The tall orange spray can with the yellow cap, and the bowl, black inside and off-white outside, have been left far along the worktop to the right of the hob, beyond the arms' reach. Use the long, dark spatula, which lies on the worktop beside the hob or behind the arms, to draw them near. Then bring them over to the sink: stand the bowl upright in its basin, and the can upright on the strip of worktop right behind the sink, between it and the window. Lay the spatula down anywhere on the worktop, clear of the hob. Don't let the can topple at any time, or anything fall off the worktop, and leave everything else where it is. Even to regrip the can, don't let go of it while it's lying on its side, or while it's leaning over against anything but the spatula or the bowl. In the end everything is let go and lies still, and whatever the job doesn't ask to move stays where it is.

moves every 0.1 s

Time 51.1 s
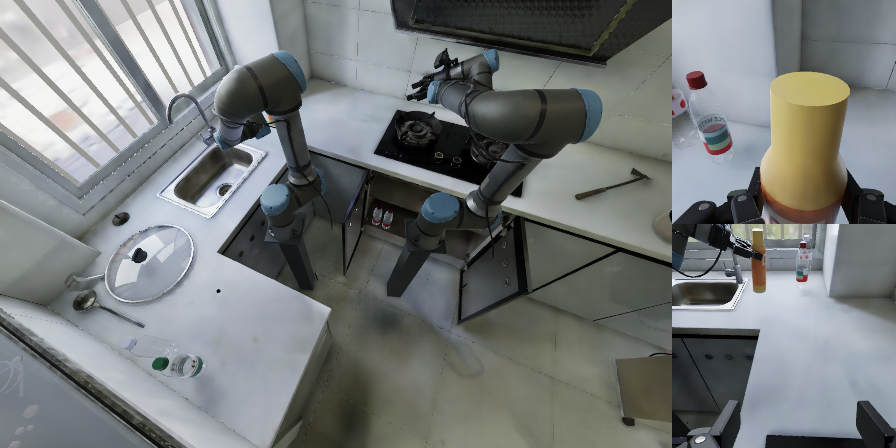C559 R569663513422553532538501592087 L405685549510547588599501488057

L394510458500472500490
L389510443500470500490
L400509447500472500490
L411507439501473501490
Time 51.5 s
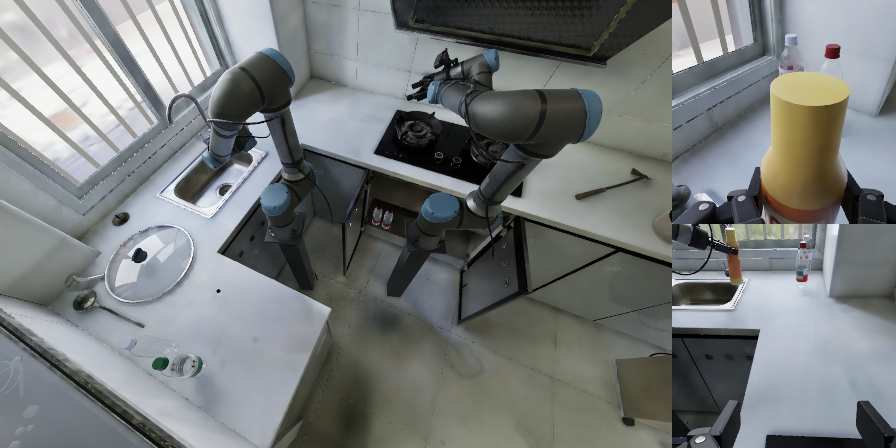C559 R569663513422553532538501592087 L370688532480547586598501522057

L412507427501471500490
L420507433501474500490
L433505431501475500490
L437505422501474501490
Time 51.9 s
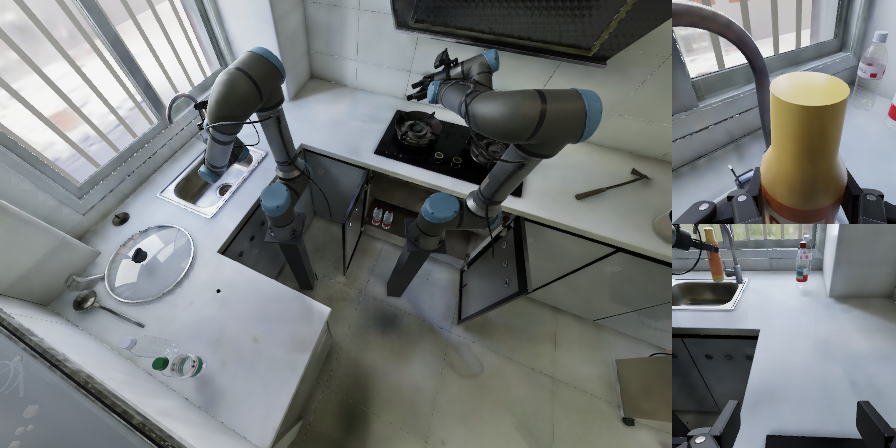C559 R569663513422553532538501592087 L343691507454545576586501552057

L420507392501465501490
L438505399502469501490
L452503408502472501490
L465503419501476501490
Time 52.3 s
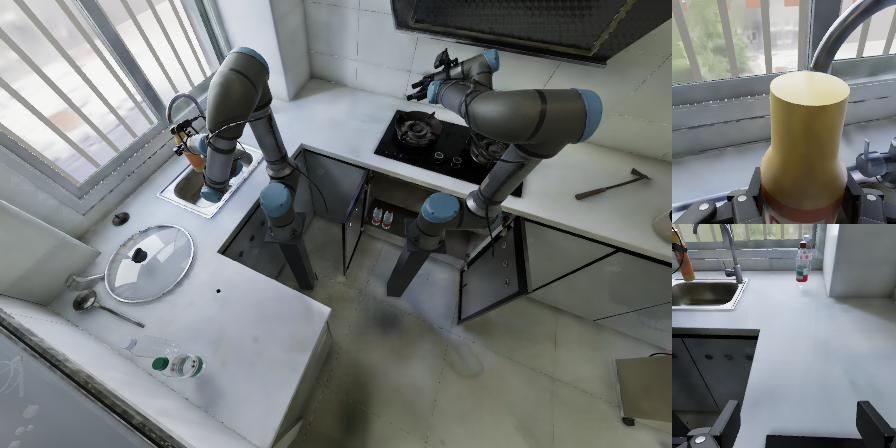C559 R569663513422553532538501592087 L320692472428543554560500580057

L476502434501480501490
L484502450501485501490
L491501470501491500490
L496501487500496500490
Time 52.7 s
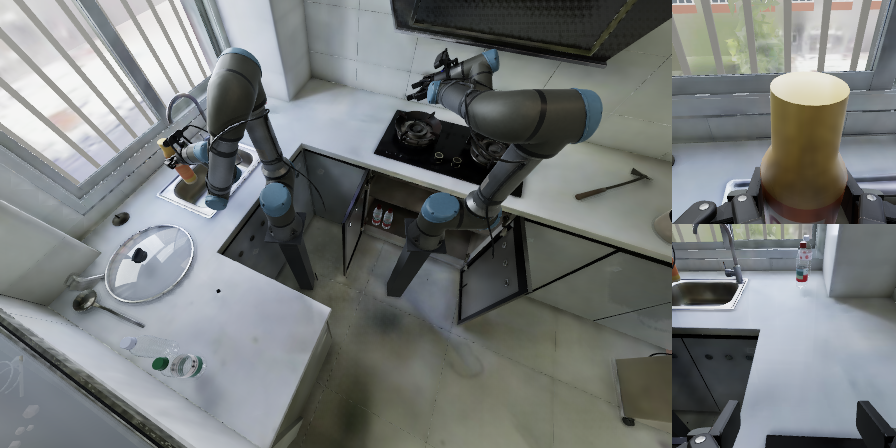C559 R569663513422553532538501592087 L315693456419542541545500589057

L499500497
hold
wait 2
L493501500
L477501504
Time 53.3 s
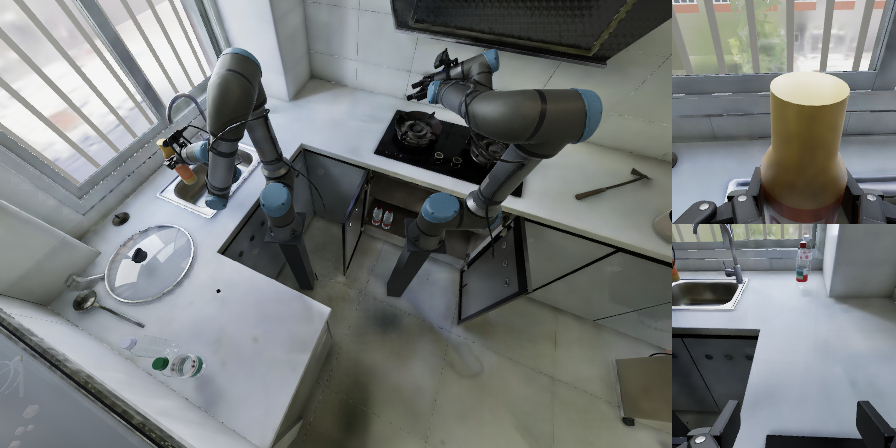C559 R569663513422553532538501592087 L313693456419542541545500589057

L454502511
L434505520
L422511529
L419517536
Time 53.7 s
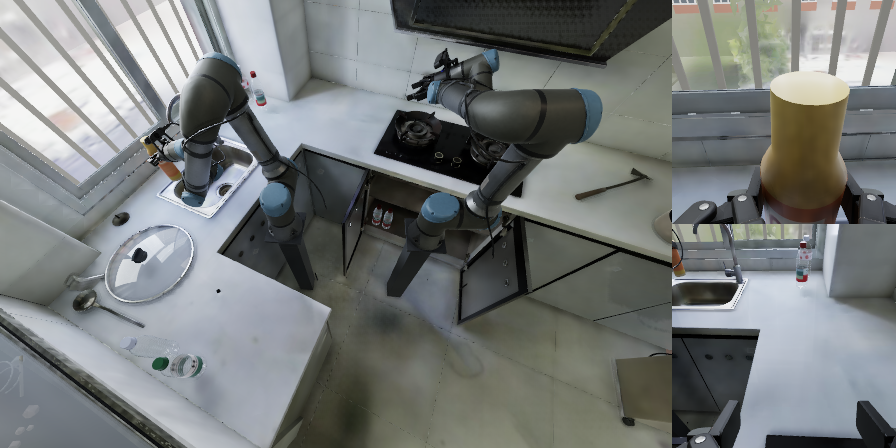C559 R569663513422553532538501592087 L290695463419542541545500589057

L423522541
L433524541
L448523536
L468517524
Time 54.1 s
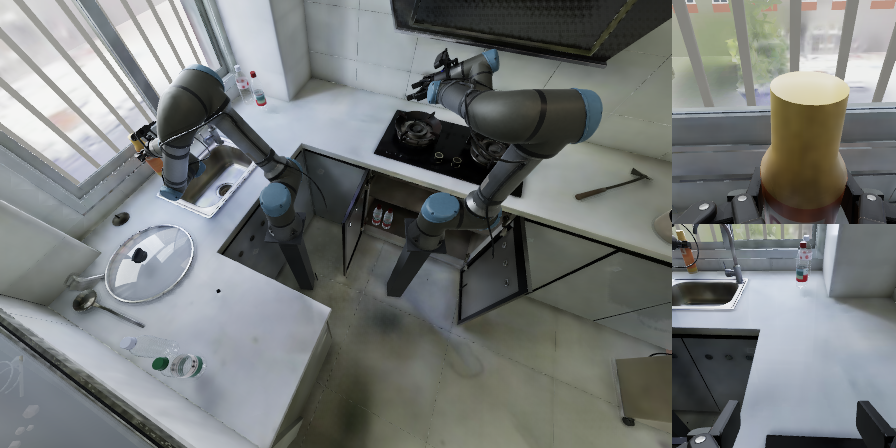C559 R569663513422553532538501592087 L268703477419542541545500589057

L486509511
L496503502
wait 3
L499501500
L500502500
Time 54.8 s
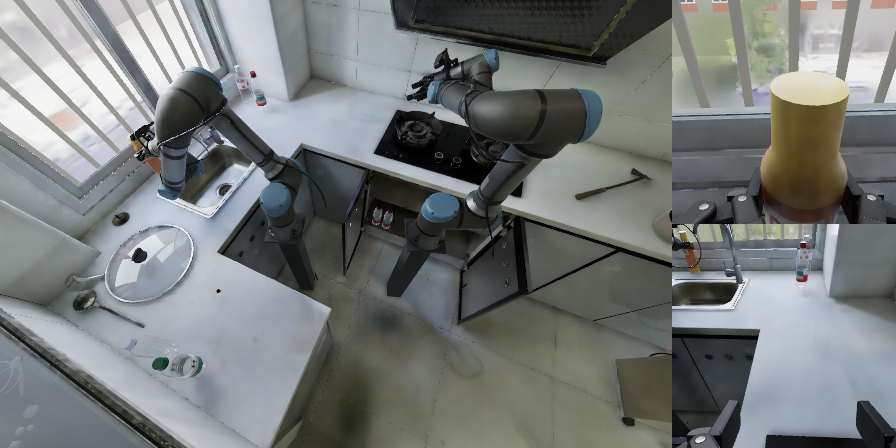C559 R569663513422553532538501592087 L265704479419542541545500589057

L500503500
L500503500
L500504500
L500503500
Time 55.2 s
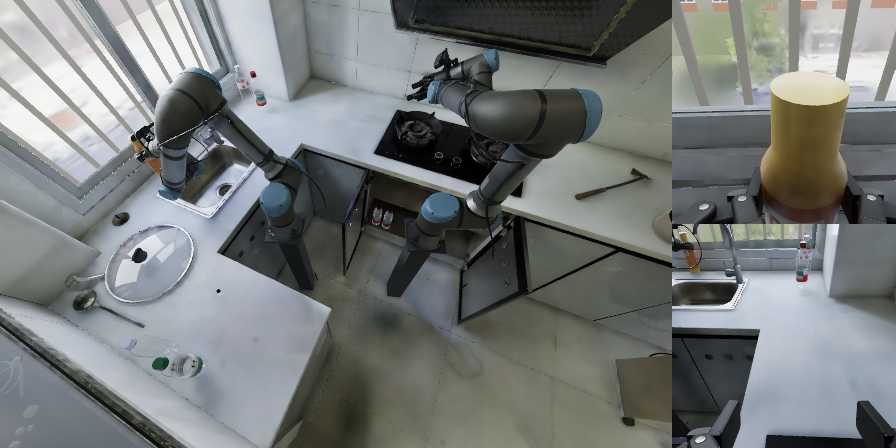C559 R569663513422553532538501592087 L265705479419542541545500589057

hold
L500502500
L500502500
L500503500
